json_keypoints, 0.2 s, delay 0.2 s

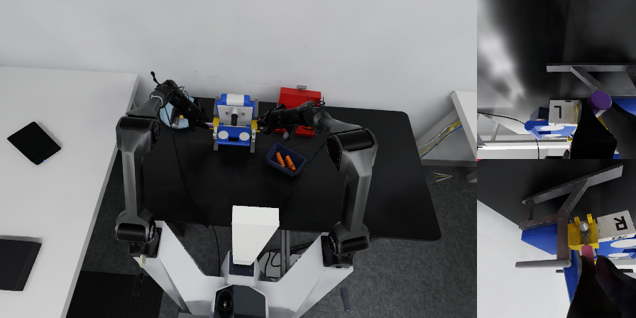R 456 -61 154, 31 63 -71, -90 43 -1, 11. L 463 161 110, 1 -53 -84, 100 -2 3, 20. Camera -150 14 988, 46 1 -89, 5 -100 2
{"right": {"points": [418.8, -136.9, 239.1, 470.3, -68.3, 153.8, 442.1, -54.7, 153.4]}, "left": {"points": [461.9, 225.4, 211.6, 483.3, 160.7, 110.9, 443.6, 161.7, 109.7]}}

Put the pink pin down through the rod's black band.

{"right": {"points": [419.7, -135.7, 224.5, 465.9, -64.7, 138.9, 447.9, -56.0, 138.7]}, "left": {"points": [461.9, 225.2, 211.6, 477.9, 160.8, 110.6, 449.3, 161.5, 109.7]}}
